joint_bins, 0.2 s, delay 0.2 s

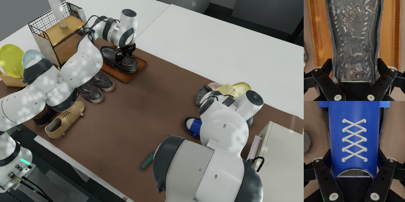R joints 12 16 -13 -120 22 136 -106, 585 -374 34, 0 21 -98, 100 2 1, 72. L joints 126 -66 -111 -61 -48 99 -79, 743 271 68, 2 20 -98, 99 -13 0, 87. Camera -6 -375 965, 51 31 -80, 52 -85 1

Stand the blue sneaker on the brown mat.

128 129 128 129 128 125 129 95 128 128 128 128 128 128 128 255
